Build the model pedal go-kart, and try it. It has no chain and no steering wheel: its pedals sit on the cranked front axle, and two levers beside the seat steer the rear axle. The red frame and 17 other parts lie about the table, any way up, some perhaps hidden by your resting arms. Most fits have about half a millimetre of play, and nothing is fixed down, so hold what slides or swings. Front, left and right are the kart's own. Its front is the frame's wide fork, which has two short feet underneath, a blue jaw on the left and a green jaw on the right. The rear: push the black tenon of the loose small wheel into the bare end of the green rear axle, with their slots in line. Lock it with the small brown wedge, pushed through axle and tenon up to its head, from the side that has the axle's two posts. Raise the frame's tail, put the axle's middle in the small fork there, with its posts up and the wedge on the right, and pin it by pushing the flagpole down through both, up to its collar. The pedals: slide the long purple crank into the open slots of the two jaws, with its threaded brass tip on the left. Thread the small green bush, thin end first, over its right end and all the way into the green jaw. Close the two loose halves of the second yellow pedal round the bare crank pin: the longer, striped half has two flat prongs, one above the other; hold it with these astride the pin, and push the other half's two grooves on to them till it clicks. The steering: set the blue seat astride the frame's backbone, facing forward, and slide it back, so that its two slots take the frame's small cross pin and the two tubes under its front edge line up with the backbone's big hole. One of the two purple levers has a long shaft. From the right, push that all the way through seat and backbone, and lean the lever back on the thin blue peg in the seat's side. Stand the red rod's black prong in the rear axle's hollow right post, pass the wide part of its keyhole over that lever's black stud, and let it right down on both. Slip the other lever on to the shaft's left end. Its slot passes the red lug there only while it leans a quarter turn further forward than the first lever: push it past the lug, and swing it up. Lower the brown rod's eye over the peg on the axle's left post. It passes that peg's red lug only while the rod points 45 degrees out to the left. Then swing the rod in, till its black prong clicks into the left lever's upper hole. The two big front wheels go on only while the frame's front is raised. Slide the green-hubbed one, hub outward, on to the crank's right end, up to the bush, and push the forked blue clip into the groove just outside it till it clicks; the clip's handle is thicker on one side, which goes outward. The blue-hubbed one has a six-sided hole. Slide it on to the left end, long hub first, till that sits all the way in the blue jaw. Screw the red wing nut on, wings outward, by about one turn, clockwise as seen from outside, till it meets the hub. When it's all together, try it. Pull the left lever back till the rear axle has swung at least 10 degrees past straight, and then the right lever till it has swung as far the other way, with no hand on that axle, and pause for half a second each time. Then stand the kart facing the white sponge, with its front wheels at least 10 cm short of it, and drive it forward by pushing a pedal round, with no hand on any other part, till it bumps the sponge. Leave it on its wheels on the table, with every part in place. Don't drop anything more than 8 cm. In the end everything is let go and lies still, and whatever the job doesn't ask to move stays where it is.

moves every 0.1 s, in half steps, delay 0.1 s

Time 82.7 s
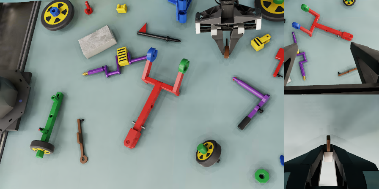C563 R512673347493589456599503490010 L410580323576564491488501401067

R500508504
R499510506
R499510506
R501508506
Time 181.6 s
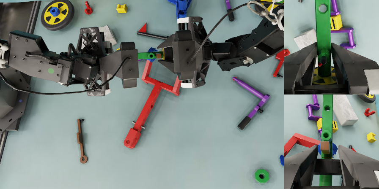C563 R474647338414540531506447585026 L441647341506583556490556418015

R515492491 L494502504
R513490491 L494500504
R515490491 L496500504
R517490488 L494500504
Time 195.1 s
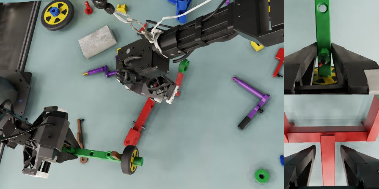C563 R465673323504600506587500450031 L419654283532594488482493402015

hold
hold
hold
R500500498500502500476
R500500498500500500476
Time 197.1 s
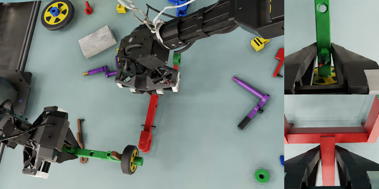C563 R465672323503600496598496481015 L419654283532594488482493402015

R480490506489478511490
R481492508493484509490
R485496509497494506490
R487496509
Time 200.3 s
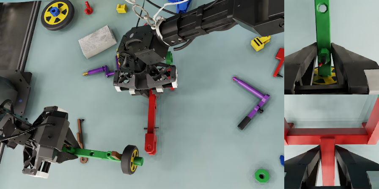C563 R463672322499600490600501495015 L419654283532594488482493402015

R504500502
R504500502
R504500502
R504500502
R504500502
R504498502
R504500502
hold
R502498502
R502498502
R502498502
hold
R500496502
R500496502 L502482498
L504464500
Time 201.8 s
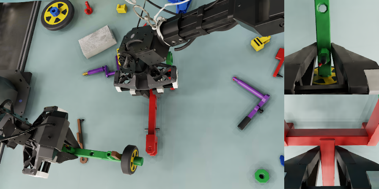C563 R463673322498600490600501495015 L419654283531594488482493402015

L531462489
L556466479
L575492480498502496490
L583512485
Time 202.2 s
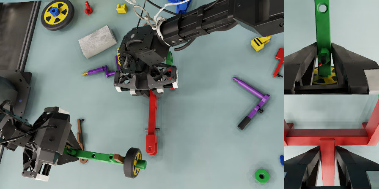C563 R463673322498600490600501495015 L423651281530594488480494402015

L564512493
L564518493
L572522492
L564518495498500498490
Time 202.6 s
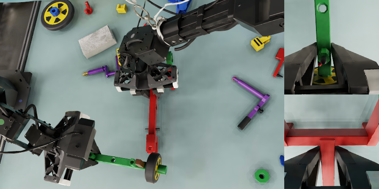C563 R463673322499599490600501495015 L433655279530595488479494402015

L562518499
L560522499
L556520499
L544518500496498496490
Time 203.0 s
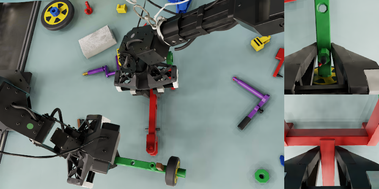C563 R463673322499599490600501495015 L442661279529595488478495403015

L536514499496498494490
L532512501497498494490
L528508502
L524498502
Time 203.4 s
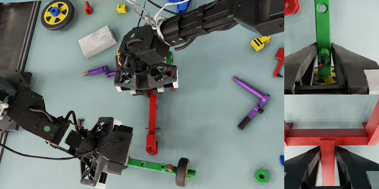C563 R463673322499599490600501495015 L446667278529595488478494403015

L518498502
L516500503
L514502503
L512504503
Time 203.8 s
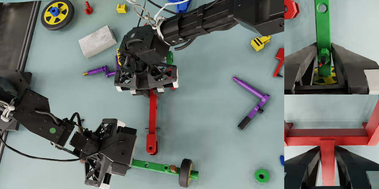C563 R464673322499600490600501495015 L447669278530595488478494403015

L512500503
L510496505
L508494505
L508492505
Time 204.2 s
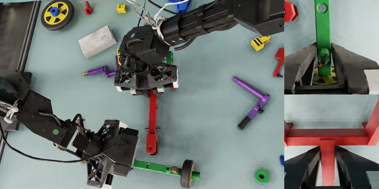C563 R464673322499600490600501495015 L448670278530594487478494403015

L508490505
L507492507
L508490505
L508490505
L507492507
L507492507
L508490505
L506490505
L507492507
L506490505
L507492507
L506490505
L506492505
L504494504
L504494504
L504494504
L504494504
L504494504
L504492504
L504492504
L504492504
L504492504
L504492504
L504492504
L504492504
L504494504
L504494502
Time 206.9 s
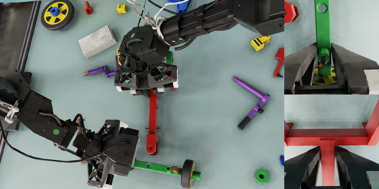C563 R464673322499600490600500495015 L448670278531594487478494403015

L502494502
L502494500
L502494500
L502494500
L502494500
L502494500
L502494500
L502494500
L502494500
L502494500
L500496500
hold
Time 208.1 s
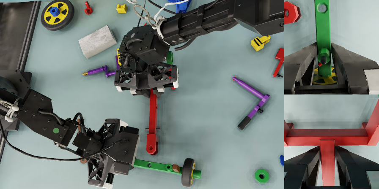C563 R464673322499600490600500495015 L449670278531594487479494402015

hold
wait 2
R500500502496500500490
R500498500494500501490
R500498502492500501490
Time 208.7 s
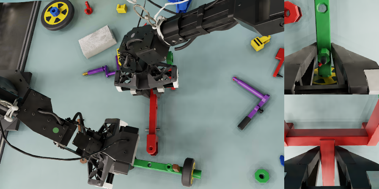C563 R464673321499599489600501495015 L449670278531594487479494402015

R499498506492502503490
R498498504492502503490
R500498504492502503490
R500498504
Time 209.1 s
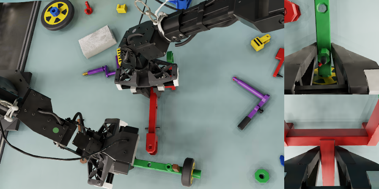C563 R464672322498599485600501495015 L449670278531594487479494402015

hold
hold
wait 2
L500500502
L501500506
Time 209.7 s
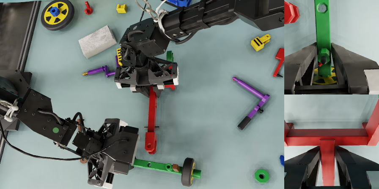C563 R463672322497599483600502495015 L449670278531594487479494402015

L501498510
L501498512
L501498512
L501496512
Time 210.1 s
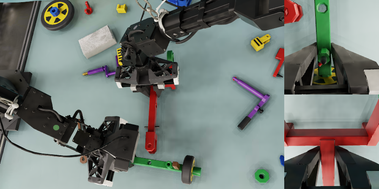C563 R464672322497599483600502495015 L449670280531594487479494402015

L503496512498500500490
L501498512
L503498510
L502498504
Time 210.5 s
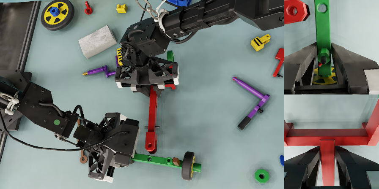C563 R464672322497599483600502495015 L449669282531594487479493402015

hold
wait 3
L500498500498500498490
L500500502
hold
